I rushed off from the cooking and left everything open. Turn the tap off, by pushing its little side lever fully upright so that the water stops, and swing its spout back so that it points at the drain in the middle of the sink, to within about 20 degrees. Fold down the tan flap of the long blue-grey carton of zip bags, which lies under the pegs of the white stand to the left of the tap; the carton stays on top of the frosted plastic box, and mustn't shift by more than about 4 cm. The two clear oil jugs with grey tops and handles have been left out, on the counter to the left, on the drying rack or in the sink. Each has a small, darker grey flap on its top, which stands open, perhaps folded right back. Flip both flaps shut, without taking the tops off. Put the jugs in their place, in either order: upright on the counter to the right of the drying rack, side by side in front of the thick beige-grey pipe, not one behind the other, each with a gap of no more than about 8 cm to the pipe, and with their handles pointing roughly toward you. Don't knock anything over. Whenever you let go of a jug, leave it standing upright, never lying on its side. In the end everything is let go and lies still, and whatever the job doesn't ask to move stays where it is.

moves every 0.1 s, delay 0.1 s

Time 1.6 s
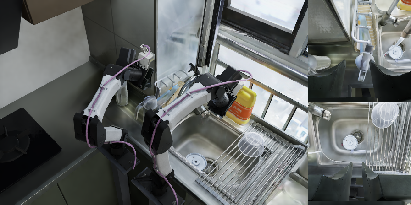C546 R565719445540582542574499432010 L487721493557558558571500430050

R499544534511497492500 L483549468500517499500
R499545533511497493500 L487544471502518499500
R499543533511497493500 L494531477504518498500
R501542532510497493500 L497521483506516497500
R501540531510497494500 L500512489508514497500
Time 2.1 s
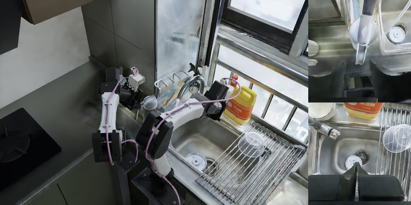C546 R567739462547566559579499438000 L476742480561563548565495424050

R502543530509497495500 L501509492508512497500
R504546529506498498500 L504502496508510498500
R505545529505498499500 L506498499507508498500
R508539529503499500500 L506496500505506497500
R510534528502499500500 L506497500503504497500
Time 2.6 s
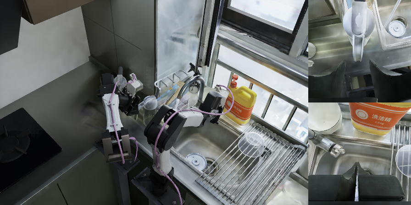C546 R571755477550552570582499442000 L475746478565561545558499418050

R510526524 L505497499502503497500
R511517521 L505498499501502497500
R505501522 L504498499501502497500
R500488525504501498500 L503499499
R495482527504501498500 L502499500
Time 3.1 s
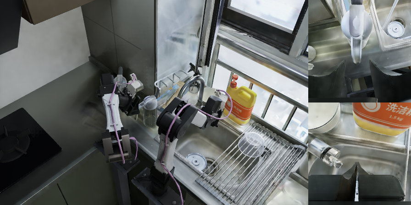C546 R572768483547554569583499444000 L476745478568559545555500417050

R494483526504502498500
R490485529504501499500
R487488529503501500500
R487490528
R489488526503501500500
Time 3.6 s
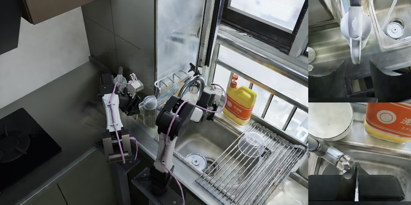C546 R568766491548553569583498444000 L476745478568558544555499416050

R497486520504502499500
R498484519505501499500
R498484519506499499500
R498483519506498500500
R498484519506498500500
